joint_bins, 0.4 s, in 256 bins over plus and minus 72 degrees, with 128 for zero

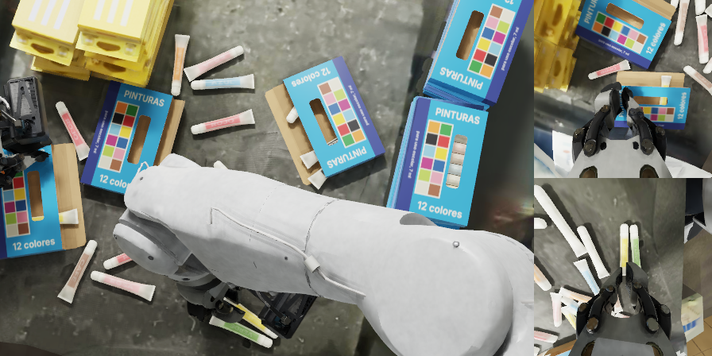R joints 2 -109 -43 -65 -150 -9 -70, 242 51 15, -30 -26 -92, -89 42 18, 5. L joints 24 -23 5 -82 47 -39 -2, 394 313 32, 20 -54 -82, -94 -34 0, 0. Camera 234 4 1051, 16 2 -99, 13 -99 0

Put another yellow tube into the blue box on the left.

129 135 139 126 131 115 126 7 128 128 128 128 128 128 128 0
